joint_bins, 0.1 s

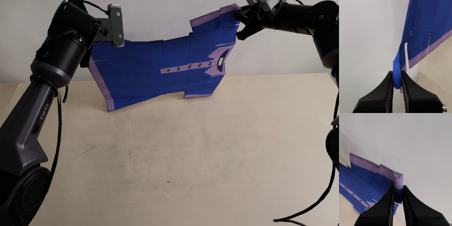R joints -8 119 -126 44 44 -68, 592 -198 380, 81 47 -36, 58 -73 35, 12. L joints -24 111 -126 38 65 58, 524 227 381, 80 28 -53, -56 1 -83, 12. Camera 9 28 704, 60 -3 -80, -5 -100 0

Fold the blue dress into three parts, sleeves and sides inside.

128 123 137 129 128 127 21 127 124 134 128 129 127 22
